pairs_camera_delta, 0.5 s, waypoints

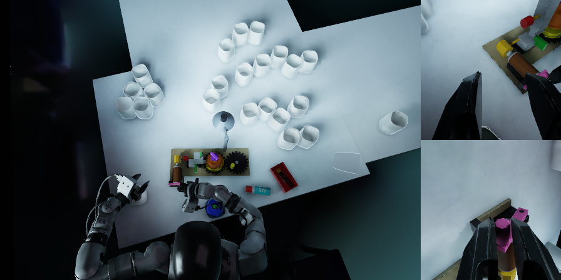R -125 205 1101, -64 9 76, -75 -29 -59, 14. L -253 148 984, 49 -51 70, 82 53 -19, 38. Camera 1150, 0 -33 -94

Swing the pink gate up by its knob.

R: position x=-38 y=-12 z=-28 rotation rx=+3.6 ry=+0.0 rz=-4.9 grip=-2 | L: position x=+0 y=-1 z=+0 rotation rx=+0.0 ry=+0.1 rz=+0.1 grip=-1
